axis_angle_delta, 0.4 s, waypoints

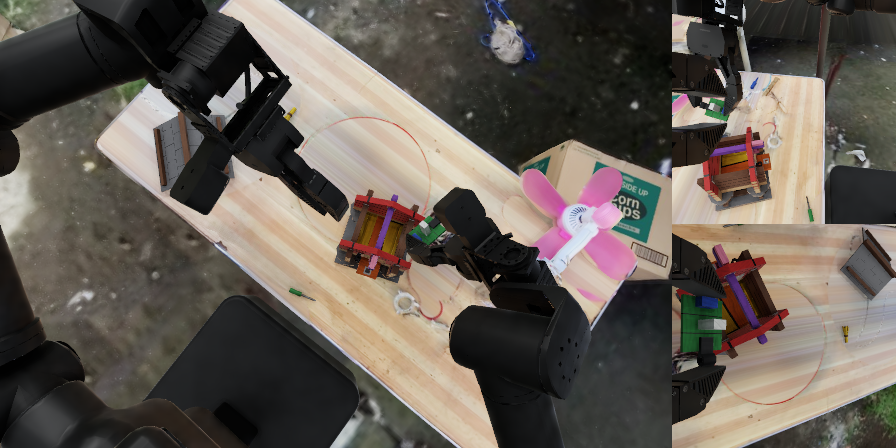R 542 -62 268, 12 48 -87, 98 -18 3, 72. L 435 72 434, 5 -65 -76, -8 76 -65, 28. Camera 342 -12 985, 14 11 -98, 62 -78 0

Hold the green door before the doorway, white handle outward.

right position: -5.3 2.0 1.3; rotation: -0.51 0.14 0.85 10.9; gripper: 3.1
left position: 0.1 -1.1 -1.2; rotation: -0.63 -0.19 0.76 0.1; gripper: 2.8
